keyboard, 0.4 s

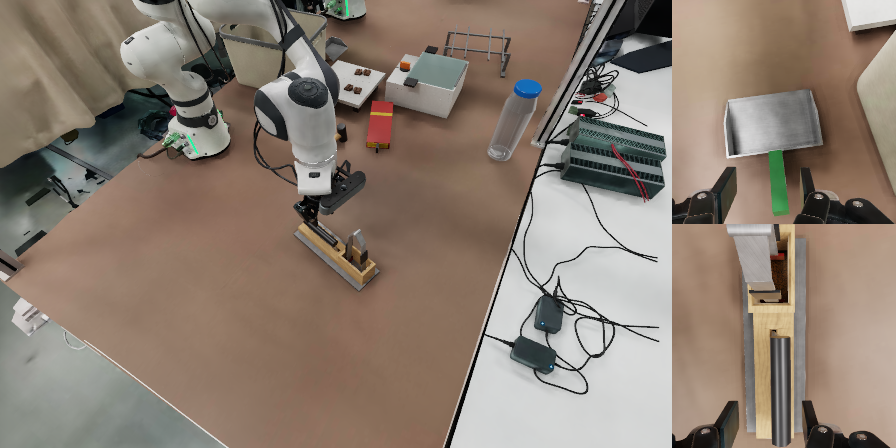R -57 713 546, 0 100 1, -70 1 -71, 50. L -97 691 1596, 25 94 -21, -64 0 -77, 50. Camera 851, -3 81 59, 100 3 0

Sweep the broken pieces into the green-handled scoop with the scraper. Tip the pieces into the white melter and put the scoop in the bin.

R> f1 L> a2 f25 w4 q3 x1
